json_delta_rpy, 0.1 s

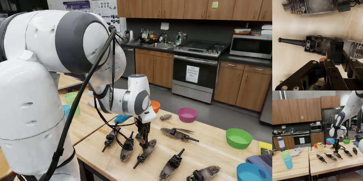R 457 31 78, 2 -5 -100, 99 15 1, 21. Camera -125 -305 676, 76 48 -43, 52 -85 -4

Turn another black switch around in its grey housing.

{"arm": {"position": {"x": -0.1, "y": -0.4, "z": -3.2}, "rotation": {"roll": 0.1, "pitch": -0.2, "yaw": -0.1}, "grip": 0.00}}
